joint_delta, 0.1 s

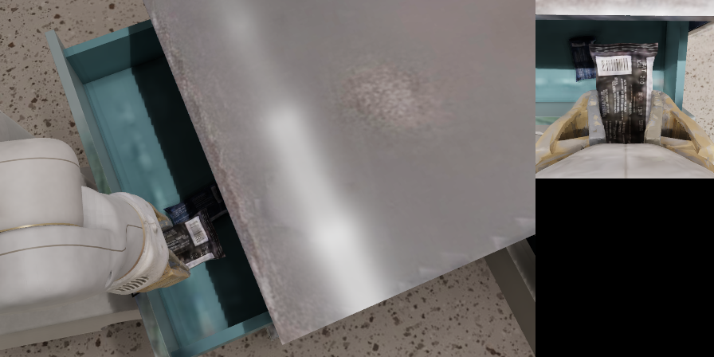R joints -45 -17 53 117 15 60 -9, 238 -170 -3, 24 6 -97, 21 -98 -1, 50. Camera 329 -299 625, 6 30 -95, 98 -19 0

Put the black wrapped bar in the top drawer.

R502519522545490444516459
